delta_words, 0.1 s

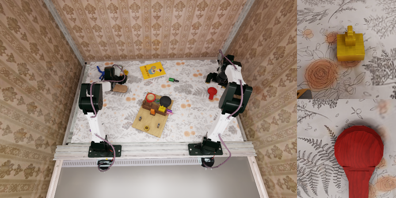R 441 851 588, 3 98 19, 93 4 -35, 92. L -234 896 713, 26 58 78, 95 0 -31, 62. Camera 958, -2 87 49, 100 3 0

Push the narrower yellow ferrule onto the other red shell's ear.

R right 4 down 8 near 6 tipnear 2 tipright 1 open 1 L right 0 close 1
